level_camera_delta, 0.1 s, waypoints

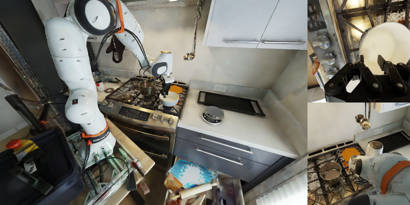R 90 486 766, 6 99 12, 53 -13 84, 39. Camera 648, -1 59 81, 100 2 0

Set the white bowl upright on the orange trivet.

R493500489500500499499
